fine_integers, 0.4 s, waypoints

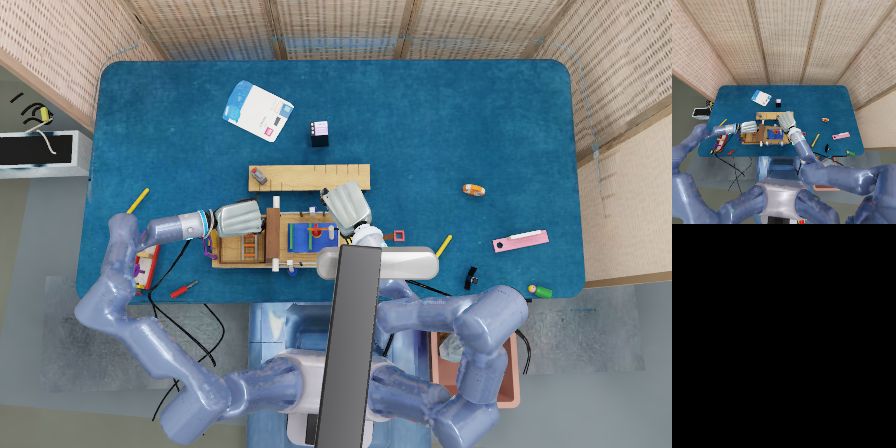R 382 11 295, -9 17 -98, 78 62 4, 57, tips -36 74 134, -34 150 133, -28 83 92, -42 84 79, -72 98 93. L 383 253 133, 11 6 -99, 11 -99 -5, 54, tips 19 73 127, 16 146 128, 15 85 84, 29 85 71, 58 99 87. Camera 167 9 1422, 17 1 -99, 6 -100 0
38216,1108,29511,-12908,-26883,-1726,5695,-3578,7396,13444,-3401,15017,13326,-2778,8340,9198,-4188,8403,7851,-7170,9756,9263,38255,25273,13327,-30797,-1595,-1696,5364,1860,7266,12726,1562,14577,12846,1495,8506,8435,2910,8495,7087,5779,9886,8727

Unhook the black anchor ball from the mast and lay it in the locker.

36714,-1067,28735,-18072,-22992,-2460,6369,-3568,7440,13428,-3395,14950,13327,-2778,8340,9197,-4188,8403,7850,-7164,9746,9255,38245,25260,13343,-30792,-1575,-1718,5935,1845,7349,12698,1560,14539,12844,1495,8506,8434,2910,8495,7087,5780,9888,8729
